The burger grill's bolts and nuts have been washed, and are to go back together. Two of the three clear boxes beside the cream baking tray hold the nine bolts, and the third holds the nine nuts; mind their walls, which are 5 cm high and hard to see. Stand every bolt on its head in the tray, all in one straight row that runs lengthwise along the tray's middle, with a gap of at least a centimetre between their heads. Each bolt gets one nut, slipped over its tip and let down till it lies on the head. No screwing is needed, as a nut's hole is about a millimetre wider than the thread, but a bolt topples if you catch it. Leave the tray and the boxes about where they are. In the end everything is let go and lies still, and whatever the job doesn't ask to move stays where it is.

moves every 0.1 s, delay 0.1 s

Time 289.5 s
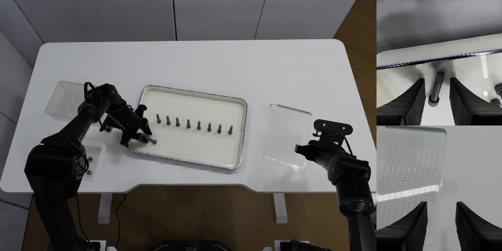C564 R589689323512582556598497482029 L459712342539591484535502594025

hold
hold
L500500500500500500474
L500500500500500500474
L500500500500500500488
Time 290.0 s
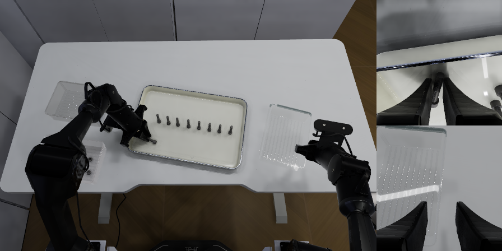C564 R589689323512582556598497482029 L459712342539591484535502594009

L500501500500500500494
L500501500500500500494
L500501500500500500494
L500494502506501500494
L500487504512502500494
L500475508527505501494
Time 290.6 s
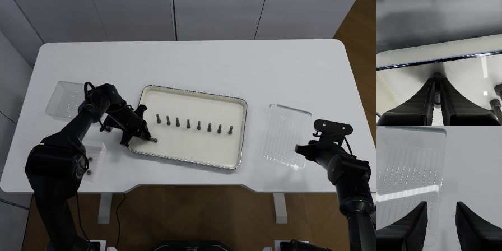C564 R589689323512582556598497482029 L459711342539591485535501594006

L501465512540507502494
L501459518554512507494
L502455521562515511494
L501461523562517518494
L499466524560516524494
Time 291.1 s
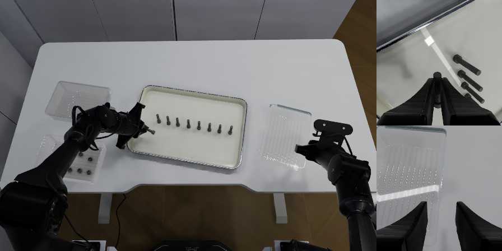C564 R589689323512582556598497482029 L459700345535587535549451572006

L499476523554515531494
L498482522550513536494
L498490521544511541494
L497497520541509546494
L497512517532507546494
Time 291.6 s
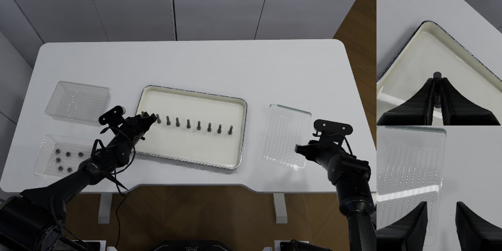C564 R589689323512582556598497482029 L459696354518557580584449518006

L498523513525505545494
L501516512519503534494
L503506511515502523494
L504498508510502512494
L504495506507501506494
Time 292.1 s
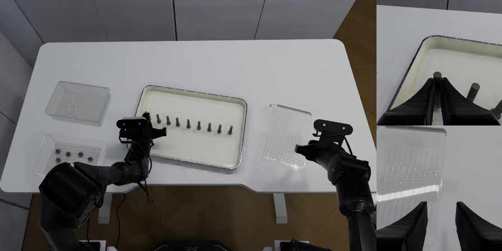C564 R589689323512582556598497482029 L458705359501538593600493502006

L502497500504501504494
L499500496502501503494
L499499496
L499498497
L501496499
